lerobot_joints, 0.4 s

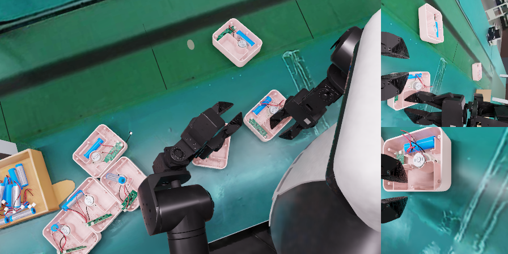R joints -24 -67 88 -140 154 -55 6, 104 -147 38, 6 33 -94, -98 17 0, 24. L joints 1 25 -38 -112 -12 19 -62, 233 -95 136, -15 -84 -53, -98 18 0, 23. Camera 207 125 943, 11 -15 -98, -80 -60 0
{"right_j1.pos": -23.7, "right_j2.pos": -66.9, "right_j3.pos": 88.0, "right_j4.pos": -139.7, "right_j5.pos": 154.1, "right_j6.pos": -54.5, "right_j7.pos": 6.1, "right_grip.pos": 26, "left_j1.pos": 0.6, "left_j2.pos": 25.4, "left_j3.pos": -38.3, "left_j4.pos": -111.7, "left_j5.pos": -12.1, "left_j6.pos": 19.4, "left_j7.pos": -61.5, "left_grip.pos": 25}

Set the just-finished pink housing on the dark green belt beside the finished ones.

{"right_j1.pos": -23.7, "right_j2.pos": -66.6, "right_j3.pos": 88.6, "right_j4.pos": -138.8, "right_j5.pos": 154.8, "right_j6.pos": -53.5, "right_j7.pos": 5.4, "right_grip.pos": 0, "left_j1.pos": 0.6, "left_j2.pos": 25.4, "left_j3.pos": -38.3, "left_j4.pos": -111.7, "left_j5.pos": -12.1, "left_j6.pos": 19.4, "left_j7.pos": -61.5, "left_grip.pos": 25}
